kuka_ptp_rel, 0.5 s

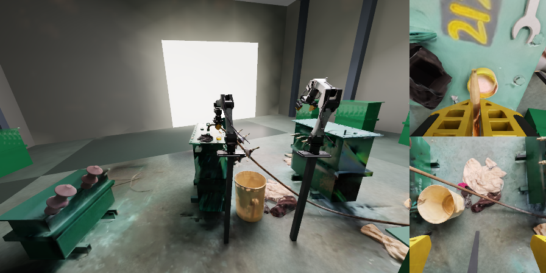R joints -13 78 97 -83 -6 -10, 278 -355 305, 46 1 -89, -1 -100 -2, 94. L joints 10 118 101 -74 -1 1, 385 383 102, -2 3 -100, 15 -99 -3, 4. Camera -1019 492 457, 96 1 -30, 2 -100 0

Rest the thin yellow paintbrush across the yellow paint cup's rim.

R: GRIP(94.0)
L: PTP_REL {A1 -0.14, A2 0.30, A3 0.42, A4 -0.39, A5 -0.24, A6 -0.04}
L: GRIP(0.0)
